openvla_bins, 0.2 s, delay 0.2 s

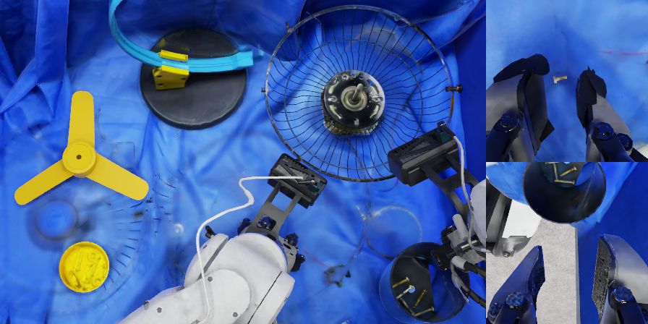R 249 99 770, 0 27 96, 89 -44 12, 35. L 52 104 950, 24 -12 96, 84 52 -14, 17. Camera 1022, 0 -27 -96

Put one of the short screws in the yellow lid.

128 128 128 128 128 128 74 120 134 130 116 123 124 34
